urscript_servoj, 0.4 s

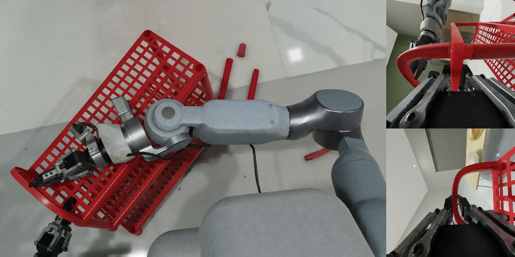R joints -8 83 -53 96 150 -24 9, 216 381 540, -34 94 -4, -5 -6 -100, 15. L joints 145 -61 -62 -109 70 -40 -59, 185 337 437, 87 -48 5, -4 -16 -99, 18. Camera 69 80 1432, 25 -3 -97, -11 -99 0
servoj([-0.1455, 1.4522, -0.9250, 1.6677, 2.6134, -0.4196, 0.1584]) # right
rq_move(217) # right
servoj([2.5250, -1.0602, -1.0803, -1.9054, 1.2264, -0.6917, -1.0248]) # left
rq_move(209) # left

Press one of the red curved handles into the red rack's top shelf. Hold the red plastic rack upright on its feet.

servoj([-0.1441, 1.4370, -0.9175, 1.6801, 2.6220, -0.4258, 0.1748]) # right
rq_move(118) # right
servoj([2.5608, -1.0211, -1.0637, -1.8880, 1.2234, -0.6539, -1.0814]) # left
rq_move(117) # left
